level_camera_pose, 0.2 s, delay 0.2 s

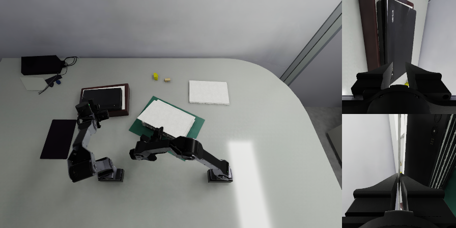R -40 893 427, 33 27 91, -12 96 -24, 3. L -403 867 541, -12 58 81, -9 -82 57, 27. Camera 1028, 1 86 50, 100 -1 0
R490723357533527591488596476003 L399717385488558581491418557027

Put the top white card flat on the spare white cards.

R495722358532527591488596475000
